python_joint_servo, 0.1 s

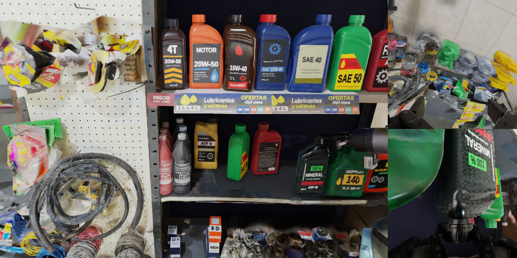R joints 35 -74 137 -192 -24 -47, 562 -620 218, 90 32 -31, -34 94 0, 41. L joints 73 -127 112 -104 -83 -14, 375 536 426, 48 -1 -88, 1 100 -1, 88. Camera -100 78 614, 87 -30 -39, -33 -95 0
right.servo_j([0.612, -1.297, 2.385, -3.356, -0.417, -0.824])
right.gripper.move(0.041)
left.servo_j([1.269, -2.209, 1.950, -1.809, -1.447, -0.249])
left.gripper.move(0.088)

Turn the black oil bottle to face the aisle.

right.servo_j([0.612, -1.296, 2.385, -3.357, -0.416, -0.824])
right.gripper.move(0.066)
